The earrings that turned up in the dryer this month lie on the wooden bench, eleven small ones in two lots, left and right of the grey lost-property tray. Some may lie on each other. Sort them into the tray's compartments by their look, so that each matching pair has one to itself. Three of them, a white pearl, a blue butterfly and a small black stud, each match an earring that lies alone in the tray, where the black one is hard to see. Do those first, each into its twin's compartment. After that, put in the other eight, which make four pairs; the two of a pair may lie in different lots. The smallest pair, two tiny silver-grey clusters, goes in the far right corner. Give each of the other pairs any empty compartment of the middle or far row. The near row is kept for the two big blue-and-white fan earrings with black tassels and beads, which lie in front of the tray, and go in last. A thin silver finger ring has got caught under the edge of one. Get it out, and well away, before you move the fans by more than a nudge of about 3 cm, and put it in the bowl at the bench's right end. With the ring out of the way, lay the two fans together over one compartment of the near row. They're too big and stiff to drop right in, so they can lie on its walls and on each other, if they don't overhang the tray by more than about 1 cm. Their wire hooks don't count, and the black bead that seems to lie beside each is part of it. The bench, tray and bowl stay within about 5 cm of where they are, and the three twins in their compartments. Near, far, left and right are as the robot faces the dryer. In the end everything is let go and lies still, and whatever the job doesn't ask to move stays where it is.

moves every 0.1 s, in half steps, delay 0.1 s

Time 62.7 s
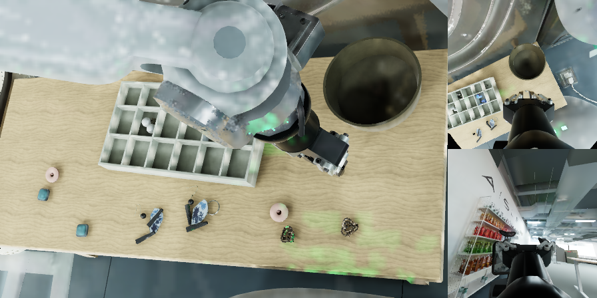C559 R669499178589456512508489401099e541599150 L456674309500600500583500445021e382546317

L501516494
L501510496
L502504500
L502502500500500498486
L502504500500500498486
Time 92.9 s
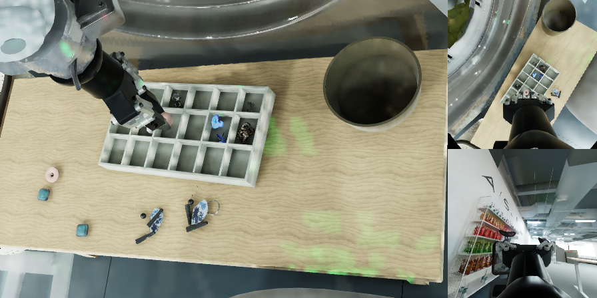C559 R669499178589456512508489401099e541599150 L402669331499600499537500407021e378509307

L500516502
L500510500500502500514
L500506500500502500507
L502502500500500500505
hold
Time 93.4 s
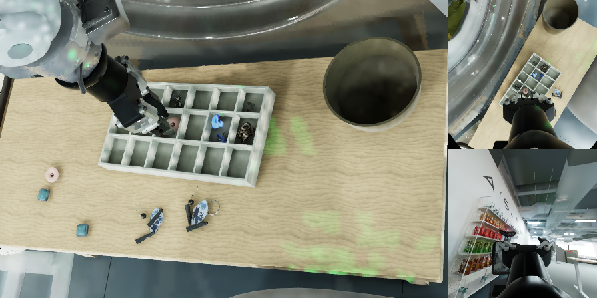C559 R669499178589456512508489401099e541599150 L402671331499600499537500407028e378511308

hold
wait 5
L500482502
L500464500
L479452485502512500500
L456448469502524500500
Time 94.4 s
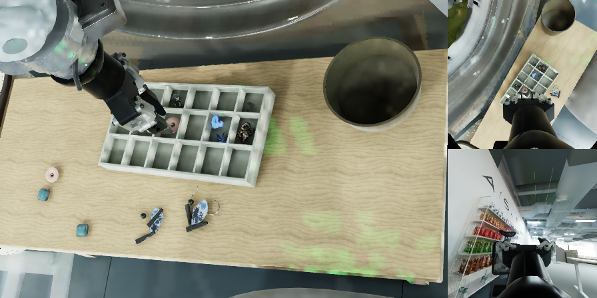C559 R669499178589456512508489401099e541599150 L402668331499600499535500406028e377508306

L444466455500524498500
L446482456502520498500
L448492454500516500500
L449498452500518500500
L448500454500518500500
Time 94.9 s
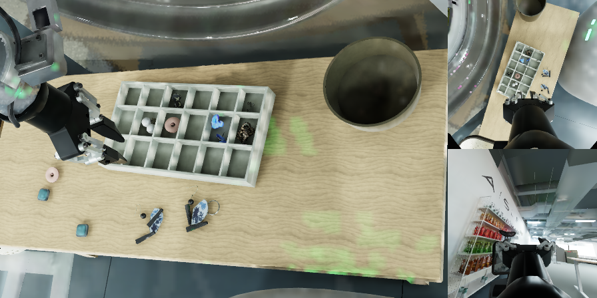C559 R669499178589456512508489401099e541599150 L389663320499600500515500401028e371500300

L447502450498516500500
L449504452500518498500
L449508452500518498500
L452508453498514500500
L470504469500508500500
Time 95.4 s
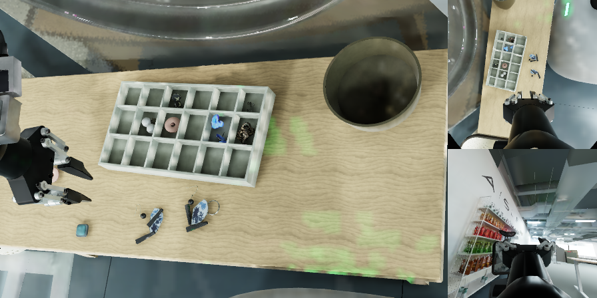C559 R669499178589456512508489401099e541599150 L376664309499600500498500400028e367499297

L478508475500508498500
L480512477500510498500
L476514476498508500500
L481512475
L484510478498504500500
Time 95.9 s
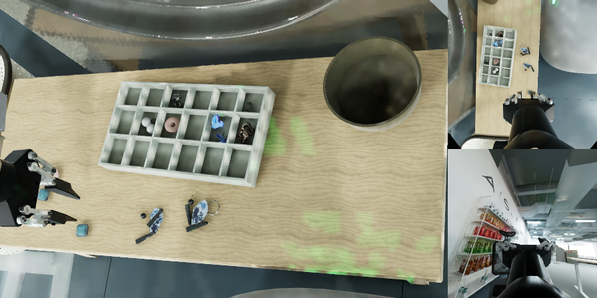C559 R669499178589456512508489401099e541599150 L370667304499600501490500400028e365500297

L489508482
L489508482498504500500
L489508484
L489508484498504500500
L491506485
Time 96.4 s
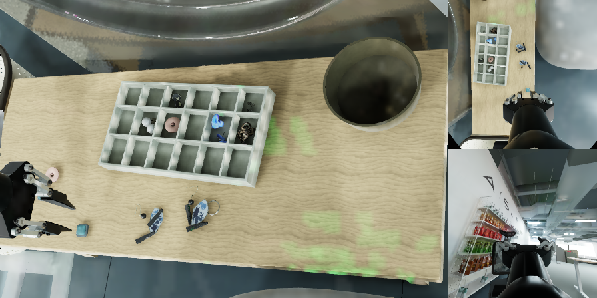C559 R669499178589456512508489401099e541599150 L367668302499600500487500401028e364502298

L494504487
L498502490
L499502492
L499500494
L499500494
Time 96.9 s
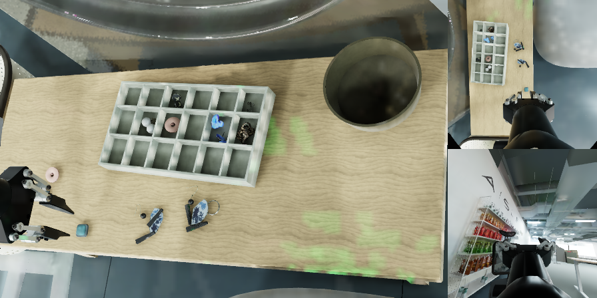C559 R669499178589456512508489401099e541599150 L366669301498600500486500401028e364503299

L499500496
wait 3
L500518498
L502534498500502498500
L502536498
L499532496
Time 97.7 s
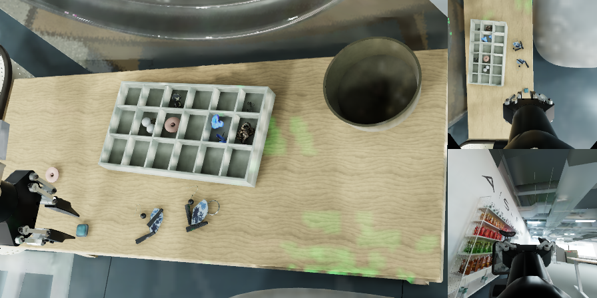C559 R669499178589456512508489401099e541599150 L366672300499600500485500401028e363505300

L500522500
L498514500
L498508502502500502483
L501504504502500502483
L504502499500500500488
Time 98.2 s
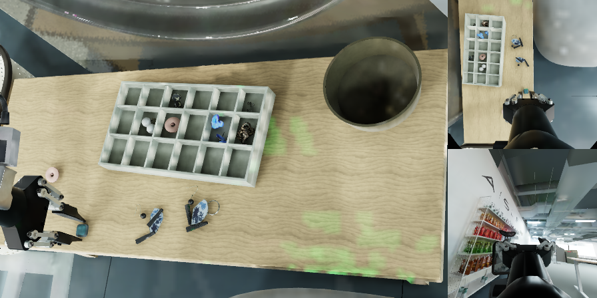C559 R669499178589456512508489401099e541599150 L365676300499600500485500401021e362510302

L502502500500500498495
L502494500500500500495
L502486500500500500495
L500454502500500500505
L499428506
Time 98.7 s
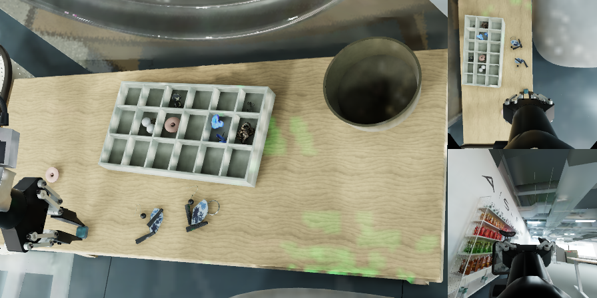C559 R669499178589456512508489401099e541599150 L366675298499600499485499401017e363508301

L503446516
L503476520
L502494510
L501498504
hold
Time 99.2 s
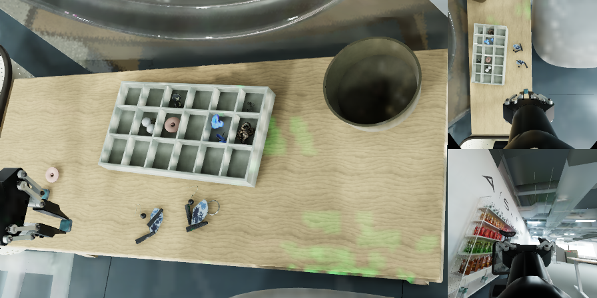C559 R669499178589456512508489401099e541599150 L366667300499600500485500401017e364500297

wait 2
L512490524
L525482549
L533484576
L533488577
L530494572
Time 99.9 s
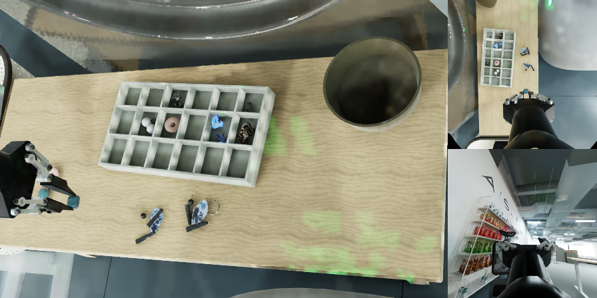C559 R669499178589456512508489401099e541599150 L371664308499600499485499401017e367499297

L530498568
L530502568
L530504568
L529510564
L528512558
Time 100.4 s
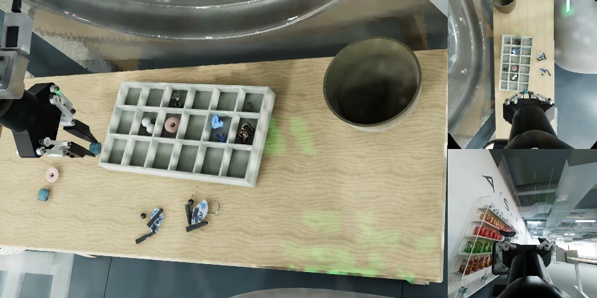C559 R669499178589456512508489401099e541599150 L379663325499600500485500401017e373500300

L522514547
L510510525
L509512519
L512512520
L512512524
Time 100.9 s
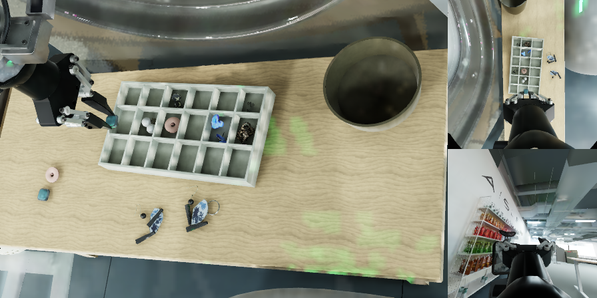C559 R669499178589456512508489401099e541599150 L383665333499600500485500401017e376504304

L506510513
L503514504
L502516498
L500518498
L500518500
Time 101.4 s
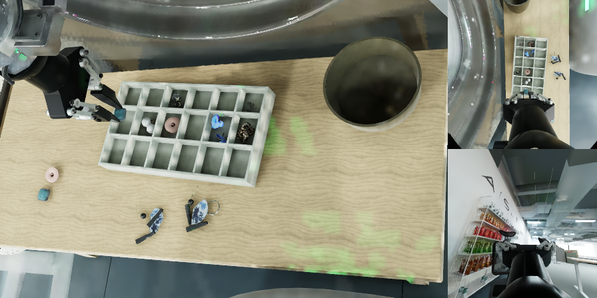C559 R669499178589456512508489401099e541599150 L385668336499600500485500401017e377506306

L500518500
L502518500
L502512500500498500514
L502508500500498500505
L502504500
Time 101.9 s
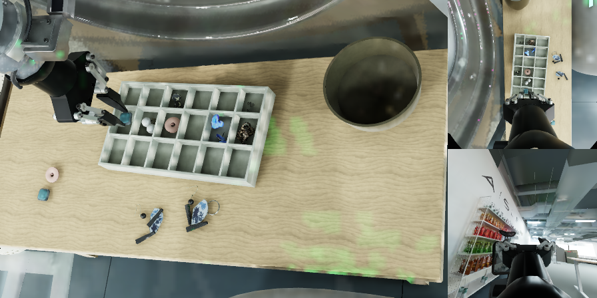C559 R669499178589456512508489401099e541599150 L385671336499600500485500401022e378509307

hold
hold
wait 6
L498482500
L498464500
L471450487500488500509
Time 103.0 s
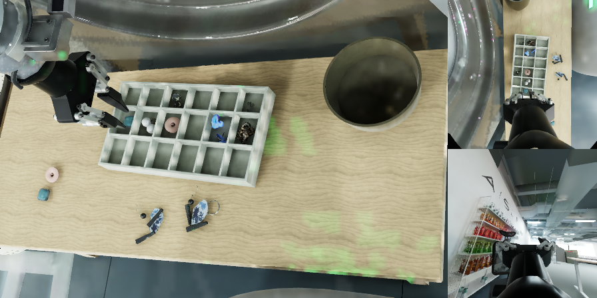C559 R669499178589456512508489401099e541599150 L385670336499600500485500401023e377508306

L445446473500476500509
L431466465500474500507
L435486466502478498500
L435498462502480498500
L457500473500486498500
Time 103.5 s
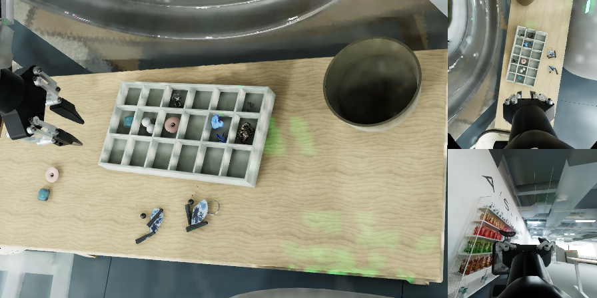C559 R669499178589456512508489401099e541599150 L373663330499600500501500400030e369501300

L461502474500486498500
L448506468500482500500
L436508460498480500500
L458506471500486498500
L468510479500488498500
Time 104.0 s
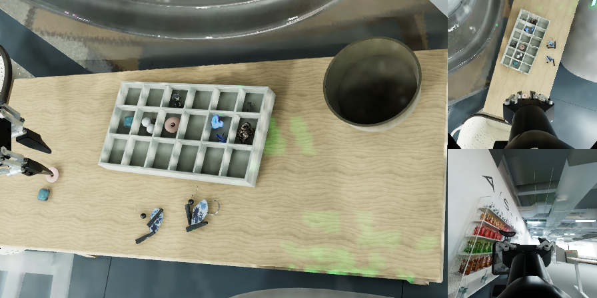C559 R669499178589456512508489401099e541599150 L358664322499600499516499401030e360501296

L470512479500490500500
L470514481500490500500
L477514482500492500500
L479512485500494500500
L484508487498494500500
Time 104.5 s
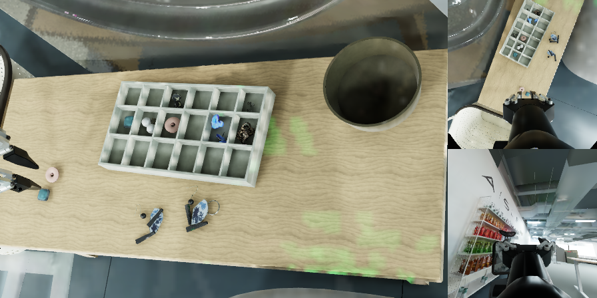C559 R669499178589456512508489401099e541599150 L352667318499600500524500403030e356503295

L484508489
L484506491500496500500
L484506489
L486506488500496500500
L492504491
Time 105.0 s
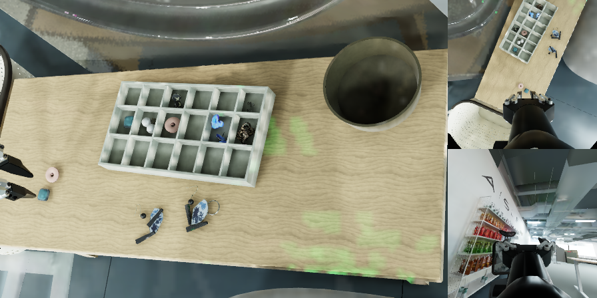C559 R669499178589456512508489401099e541599150 L348669316499600500527500404030e353505294

L495502495
L497502496
L497502496
hold
hold
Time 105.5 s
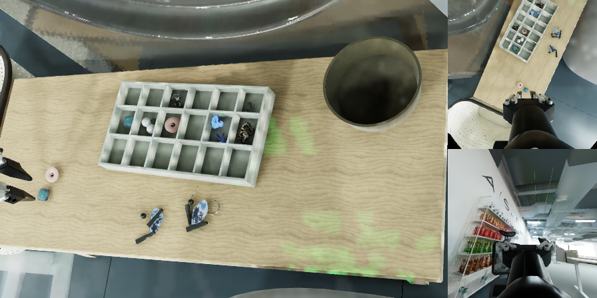C559 R669499178589456512508489401099e541599150 L348669315499600500528500404030e353506294

hold
L500516498
L500534500
L501536496
L499532492
L501522494
L502514498
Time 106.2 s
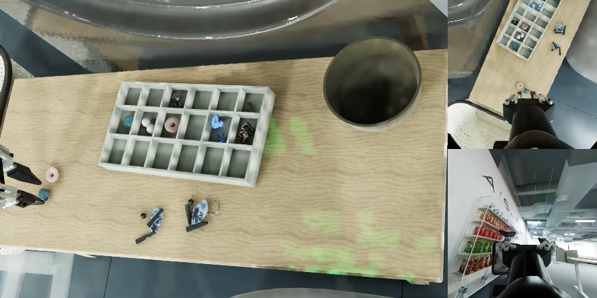C559 R669499178589456512508489401099e541599150 L347675315499600500528500404030e352510296

L502508498498500498482
L502504500500500500482
L502502502500500500486
L504500499500500498493
L504492499500500498493
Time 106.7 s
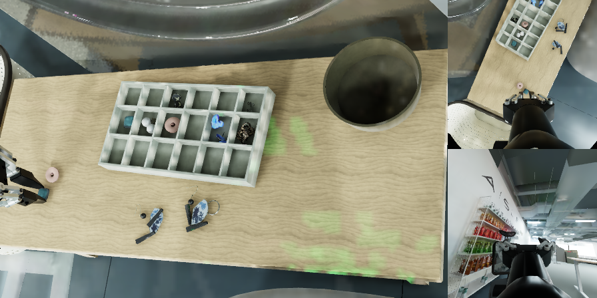C559 R669499178589456512508489401099e541599150 L347677315499600500528500404021e352511297

L504484499500500500493
L502454500
L503428504
L504444513
L505474519
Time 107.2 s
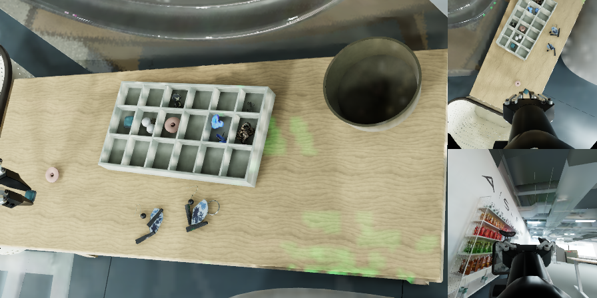C559 R669499178589456512508489401099e541599150 L347669314499600498529499404021e353505294

L503492506
hold
hold
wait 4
L525492514
L549482528
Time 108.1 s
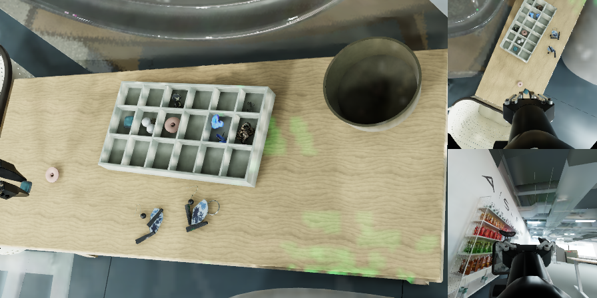C559 R669499178589456512508489401099e541599150 L348666315499600499529500404021e354503293

L568484539
L566490540
L565494536
L563498536
L563502538
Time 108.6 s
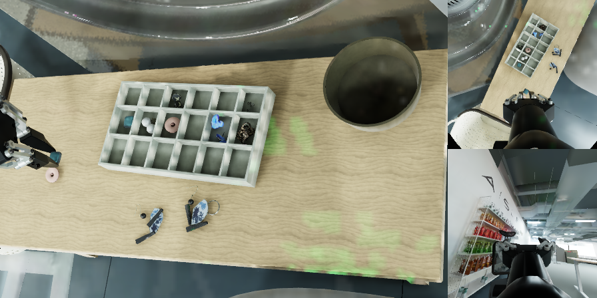C559 R669499178589456512508489401099e541599150 L363663324500600500529500404021e360501296

L563504536
L561508534
L556512531
L547514524
L524510512
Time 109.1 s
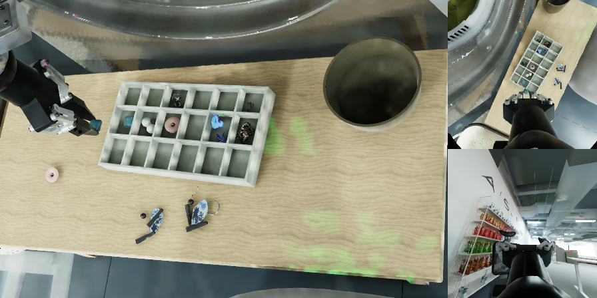C559 R669499178589456512508489401099e541599150 L379664333499600500529500404021e368503301

L520512509
L520512511
L525512514
L514508510
L507512503
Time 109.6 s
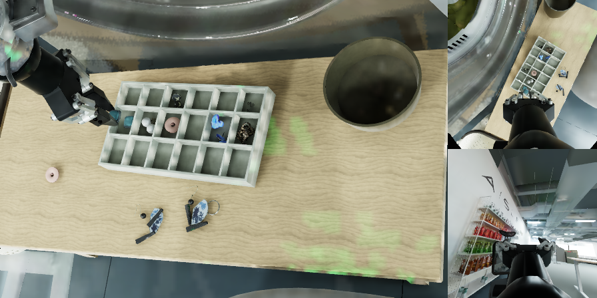C559 R669499178589456512508489401099e541599150 L384666335499600500529500404021e371506304

L500516500
L500520500
L502520500
L502518500
L502516500
